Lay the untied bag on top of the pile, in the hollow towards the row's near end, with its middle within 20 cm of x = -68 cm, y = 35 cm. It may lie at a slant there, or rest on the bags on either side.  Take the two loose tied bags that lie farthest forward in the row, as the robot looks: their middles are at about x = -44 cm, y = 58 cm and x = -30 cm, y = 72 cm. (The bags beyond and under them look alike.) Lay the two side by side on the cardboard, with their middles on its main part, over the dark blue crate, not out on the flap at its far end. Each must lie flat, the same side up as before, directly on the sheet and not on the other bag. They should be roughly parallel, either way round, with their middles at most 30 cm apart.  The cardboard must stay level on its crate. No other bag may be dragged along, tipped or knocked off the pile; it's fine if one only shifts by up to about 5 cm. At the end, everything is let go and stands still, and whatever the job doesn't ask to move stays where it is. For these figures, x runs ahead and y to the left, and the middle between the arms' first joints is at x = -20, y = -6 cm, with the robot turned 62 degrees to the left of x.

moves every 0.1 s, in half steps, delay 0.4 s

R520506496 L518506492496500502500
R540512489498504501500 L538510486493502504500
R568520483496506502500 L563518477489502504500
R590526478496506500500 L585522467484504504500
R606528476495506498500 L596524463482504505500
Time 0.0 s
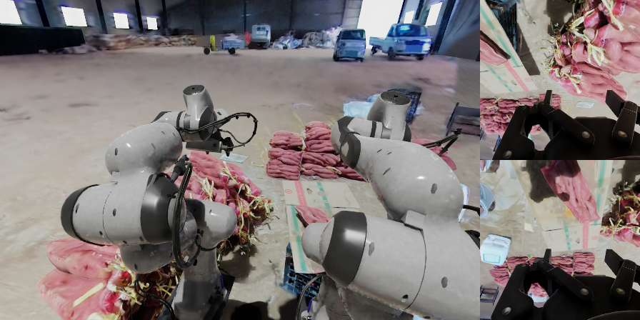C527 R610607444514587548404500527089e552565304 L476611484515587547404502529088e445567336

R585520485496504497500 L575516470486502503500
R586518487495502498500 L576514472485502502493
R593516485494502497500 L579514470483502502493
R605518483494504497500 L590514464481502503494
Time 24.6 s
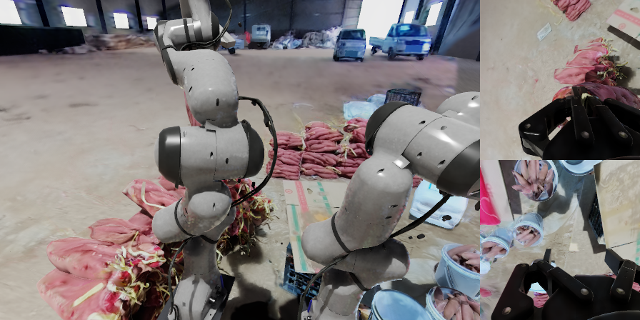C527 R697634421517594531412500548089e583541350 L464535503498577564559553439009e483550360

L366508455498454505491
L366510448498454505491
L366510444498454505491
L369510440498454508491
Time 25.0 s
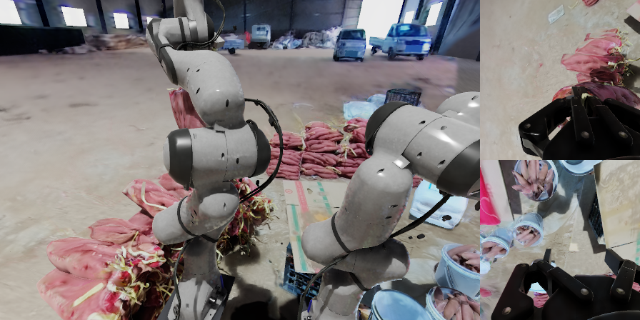C527 R697634421517594531412500548089e583541350 L450536500486577563570553451009e487550361

L369510433498454508491
L371510427498454508491
L372510425497456506491
L395508439497466506491
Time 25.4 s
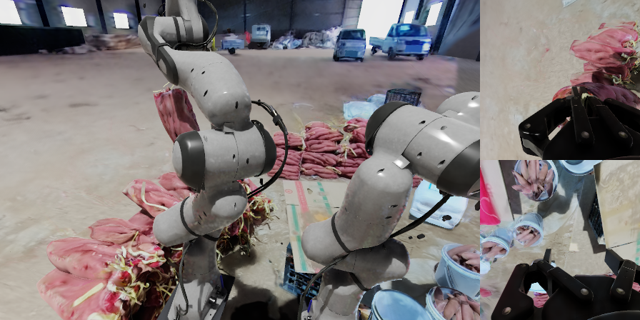C527 R697634421517594531412500548089e583541350 L435536494474577558579552467009e492552362

L400508434497466506491
L399510428497464506491
L391510419495460507491
L404510430495466507491
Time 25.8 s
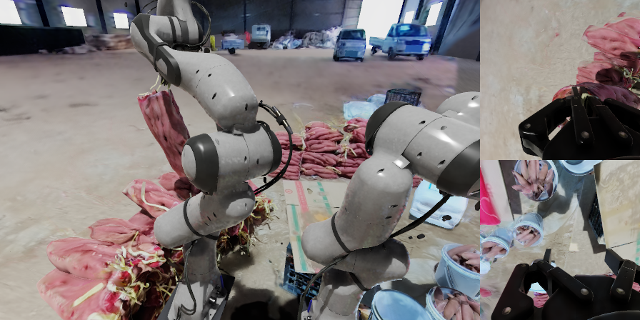C527 R697634421517594531412500548089e583541350 L425536487465577554583552479009e495553363

L400508427496466509491
L397510422495464507491
L393510413495462507491
L406510424495468507491
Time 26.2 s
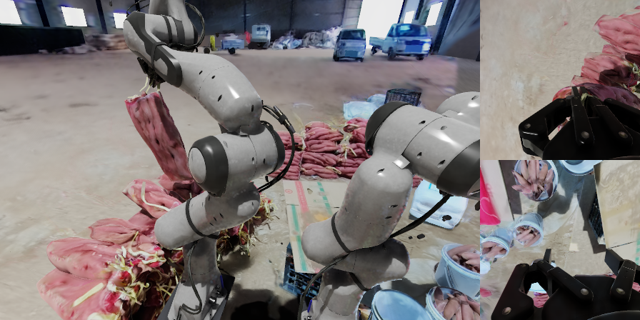C527 R697634421517594531412500548089e583541350 L416537479459577548585552491009e498553364

L405510422493468508491
L404510418493466508491
L400510414495464507491
L413508425495468507491
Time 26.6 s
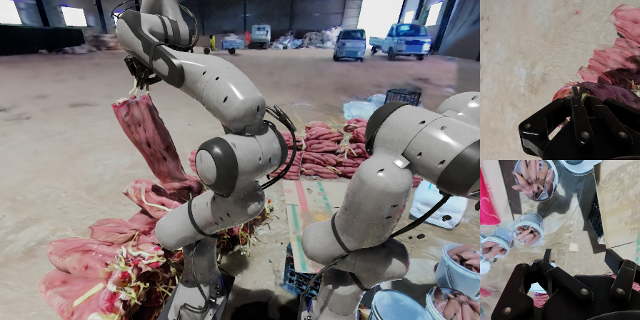C527 R697634421517594531412500548089e583541350 L406537471452577542586551504009e500554366

L417508429493472508491
L426506436492474507491
L429506441492476507491
L433506445492478507491
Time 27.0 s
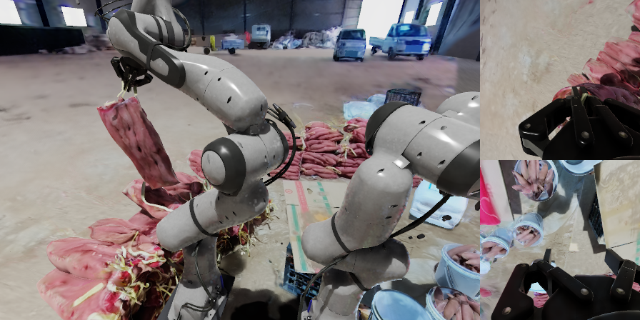C527 R697634421517594531412500548089e583541350 L397538463447577535585551515009e502554368

L436506451492480507491
L443508458492484507491
L446506461492486507491
L447506463492488507491
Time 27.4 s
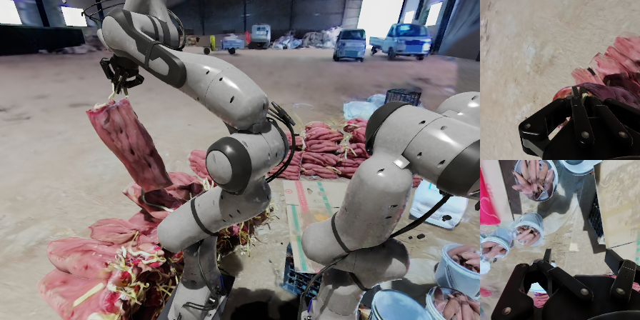C527 R697634421517594531412500548089e583541350 L393538458444577531583551521009e503554369

L445506462492486507491
L444506460492486507491
L444506460490486508491
L447504465490488508491
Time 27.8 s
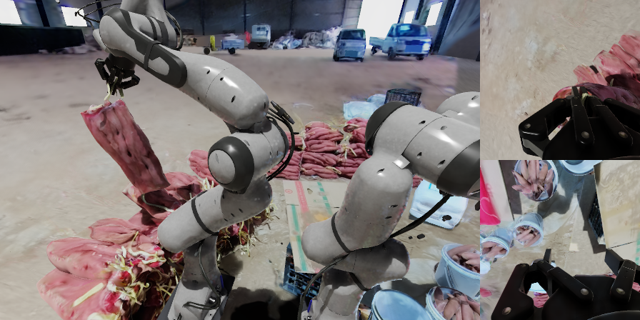C527 R697634421517594531412500548089e583541350 L391538456443577529582551525009e504554370

L451504470490490508491
L455504472492492507491
L459502475492492507491
L459502475492492507491
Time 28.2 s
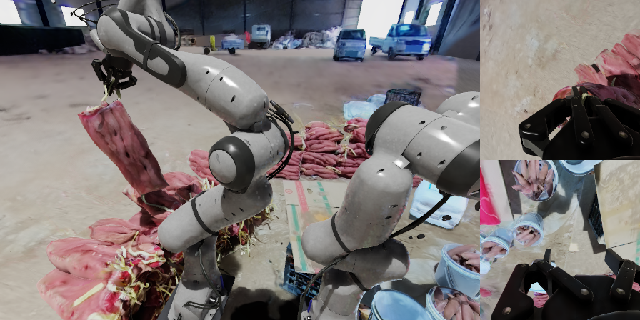C527 R697634421517594531412500548089e583541350 L389538454443577527582551527009e504554371

L462502477492494507491
L469500485495496507491
L481496495497498506491
L494496501
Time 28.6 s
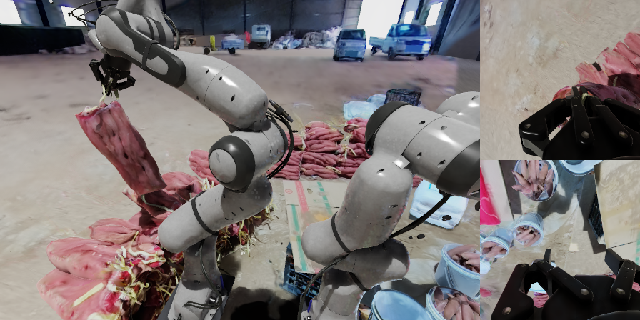C527 R697634421517594531412500548089e583541350 L386539452442578524581552528009e503553371

L505498504
L507498505
L509500504
L508500502
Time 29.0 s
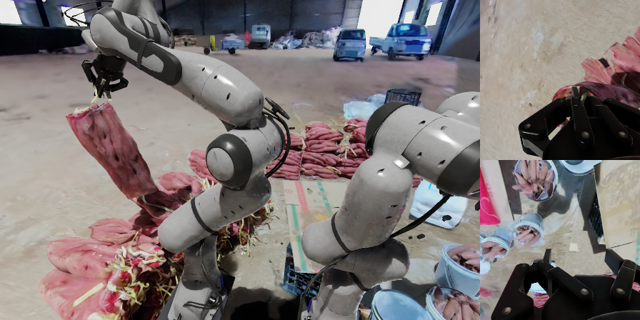C527 R697634421517594531412500548089e583541350 L382539450439577521579554529009e502553371

L505500502
L507506487500498500491
L507512476500494500491
L509524454500488500491
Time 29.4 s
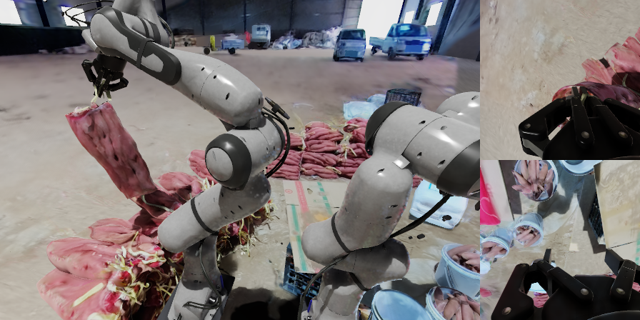C527 R697634421517594531412500548089e583541350 L383539451440576522579554528009e502553371

L512534434500484500491
L514546414498480501491
L517552402497476499491
L515552407497478499491
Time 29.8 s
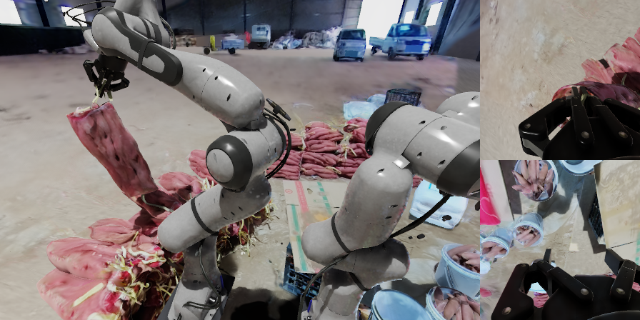C527 R697634421517594531412500548089e583541350 L384539450439576522579554530009e504554370

L517562415497478499491
L520574420497476499491
L521582427497476499491
L521592438497476499491e574564523
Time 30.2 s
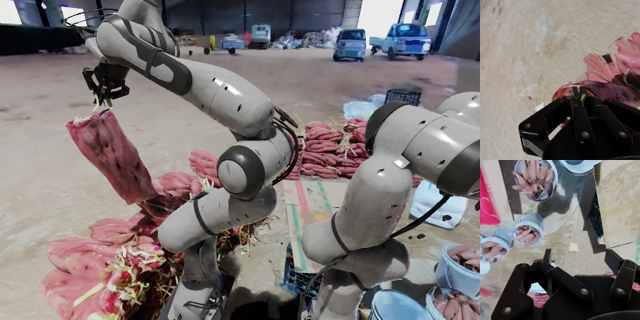C527 R697634421517594531412500548089e583541350 L386546438437576516575554538009e510560368

L520596450498478501491e576566534
L517598461499478503491
L512600475499482503491
L507604487501486502491
